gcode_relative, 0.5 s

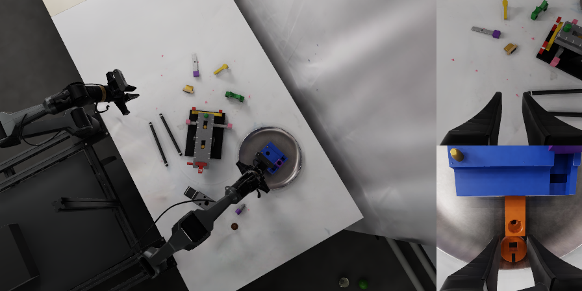R 493 -196 29, 24 7 -97, 31 -95 0, 29. L 232 276 207, 66 -5 -75, -8 -100 0, 23. Camera 310 -223 1442, 8 14 -99, 88 -48 0

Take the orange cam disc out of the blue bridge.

T1 G91 G1 X-3.2 Y45.5 Z73.5 A1.8 B-8.7 C4.3 S17.3
T2 G91 G1 X0.0 Y0.0 Z0.0 A0.0 B0.0 C0.0 S23.8
